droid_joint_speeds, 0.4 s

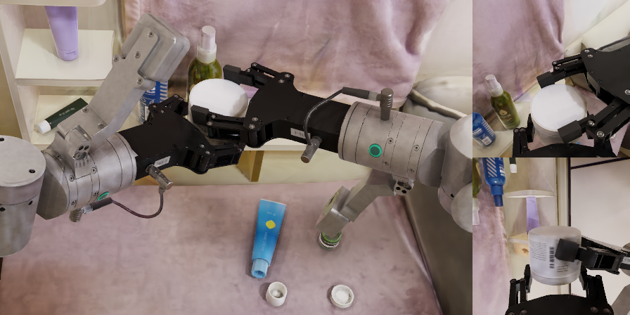R joints 82 34 -101 -107 -97 1 17, 457 151 331, 50 84 -20, -86 51 -1, 61. L joints -58 79 78 -115 -72 3 -13, 456 158 288, 63 -70 -34, -75 -67 0, 62. Camera -5 206 809, 62 -10 -78, -5 -99 9

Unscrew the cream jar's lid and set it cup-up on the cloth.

[0.10, 0.03, -0.03, 0.38, -0.06, 0.05, -1.12, 0.73, -0.10, -0.10, -0.03, 0.45, 0.15, -0.11, -0.98, 0.71]
